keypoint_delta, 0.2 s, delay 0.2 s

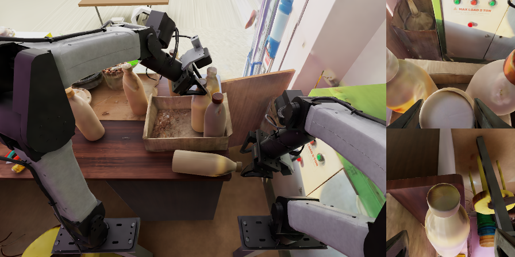R 141 486 265, -50 87 6, -13 -1 -99, 73. L 19 369 456, 75 65 11, 12 3 -99, 42. Camera 568, -1 78 62, 100 2 0

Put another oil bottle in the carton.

R500500500501500505500500496 L503505501494501541504503457
